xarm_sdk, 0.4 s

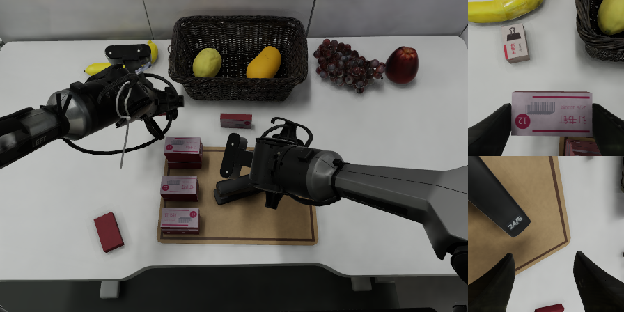R 294 -86 89, 42 -18 -89, 86 -22 45, 53. L 401 165 127, 53 6 -85, 7 -100 -3, 68. Camera 2 -2 699, 45 1 -89, 1 -100 -1
right.set_servo_cartesian([293.6, -86.4, 89.5, 152.9, 3.3, 73.9])
right.set_gripper_position(454)
left.set_servo_cartesian([401.0, 164.8, 127.0, -178.1, -32.2, 3.0])
left.set_gripper_position(576)

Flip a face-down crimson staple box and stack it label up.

right.set_servo_cartesian([268.5, -197.9, 78.0, 164.3, 24.8, 111.4])
right.set_gripper_position(450)
left.set_servo_cartesian([279.6, 110.4, 104.7, -181.1, -26.1, 0.5])
left.set_gripper_position(479)
